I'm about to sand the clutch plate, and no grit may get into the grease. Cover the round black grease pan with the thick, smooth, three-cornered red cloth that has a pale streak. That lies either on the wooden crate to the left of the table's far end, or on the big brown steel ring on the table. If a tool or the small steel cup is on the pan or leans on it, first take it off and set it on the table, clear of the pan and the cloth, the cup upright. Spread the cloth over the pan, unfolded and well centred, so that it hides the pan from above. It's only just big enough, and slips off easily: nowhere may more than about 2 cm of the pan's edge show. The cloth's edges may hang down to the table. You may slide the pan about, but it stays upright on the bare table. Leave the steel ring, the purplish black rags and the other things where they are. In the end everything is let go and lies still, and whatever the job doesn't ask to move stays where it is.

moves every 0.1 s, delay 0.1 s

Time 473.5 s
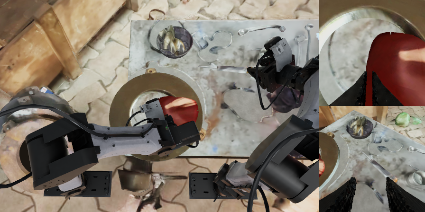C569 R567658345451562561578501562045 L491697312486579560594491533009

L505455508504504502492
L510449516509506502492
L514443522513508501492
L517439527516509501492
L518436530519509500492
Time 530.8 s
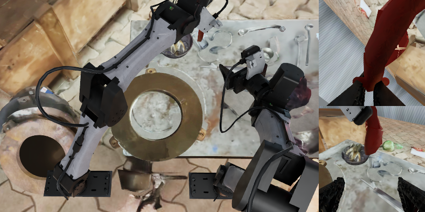C569 R552661352456531584588494548078 L524643399516550585431568473012

R495507497495497505500 L504513502501499504490
R495507497495497505500 L502507502
R496506497496497504500 L500500502
R497504498497498503500 L499495502
R498502499 L500495501
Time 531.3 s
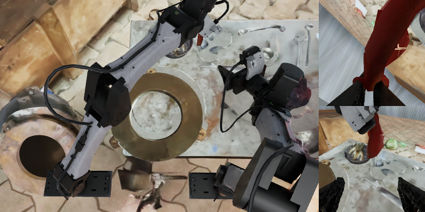C569 R551662351453532582587500550078 L525648399512551585428564472012

L500497500
hold
hold
hold
hold
hold
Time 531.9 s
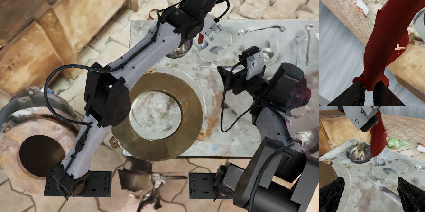C569 R551663351452532581586501551078 L525647400512549586429565473012

L499498499
L499498499
L499498499
L499497499
L499496500
L499495500
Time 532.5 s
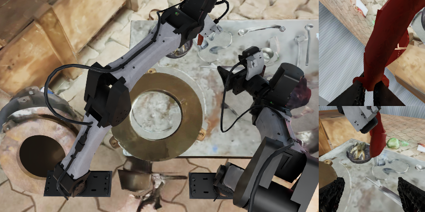C569 R551663351452532581586502551078 L525648399512550586428564473012

L499496500
L499500500501500496490
L498505501501499492490
L497510502502498486490
L498503503504498480490
L498488505505497479490
L499477508507497477490
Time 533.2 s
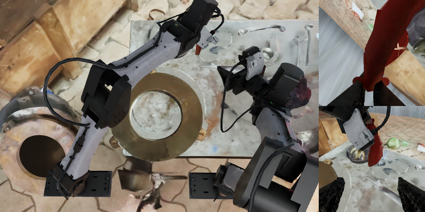C569 R551663351452532581586502551078 L524661398513553584430565470012

L498477509507496478490
L496483507506497480490
L497485507505497481490
L498482506505498484490
L498483506504498485490
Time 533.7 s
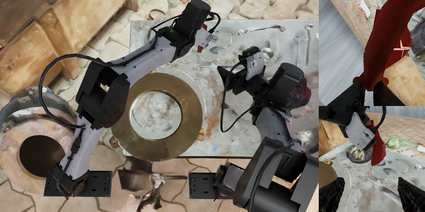C569 R551663351452532581586502551078 L523662399517547587443576470012

L498485505504498485490
L497488505503498484490
L496487505503498486490
L497485505503499489490
L497484505503499491490
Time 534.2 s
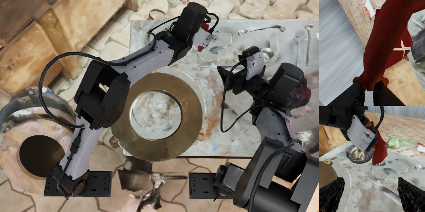C569 R551663351452532581586502551078 L523663400520543588451582471012

L497484504502499492490
L496484504502499493490
L496485503502499493490
L497485503502499494490
L499486502502500495490
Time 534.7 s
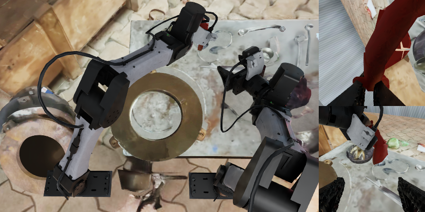C569 R551662351452532581586501551078 L522662400521542588454584471012

L502488501502500496490
L503491500502501497490
L503495500
L502498500
hold
